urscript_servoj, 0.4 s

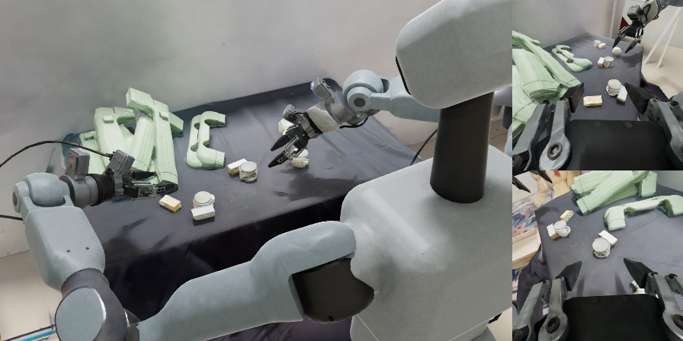R joints 10 41 -49 94 73 -41 -16, 582 -37 70, 36 63 -69, 82 -56 -8, 80. L joints 15 -34 7 -63 -41 12 80, 579 264 113, 26 -88 -39, -94 -32 10, 75. Camera -367 515 900, 69 -37 -62, -47 -88 0
servoj([0.1740, 0.7190, -0.8517, 1.6442, 1.2687, -0.7194, -0.2780]) # right
rq_move(55) # right
servoj([0.2634, -0.5932, 0.1181, -1.0914, -0.7184, 0.2182, 1.3934]) # left
rq_move(66) # left

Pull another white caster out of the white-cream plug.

servoj([0.3662, 1.0546, -1.0389, 1.7628, 2.1167, -0.6404, 0.8010]) # right
rq_move(53) # right
servoj([0.2295, -0.5888, 0.1447, -1.0377, -0.7930, 0.1810, 1.4433]) # left
rq_move(62) # left
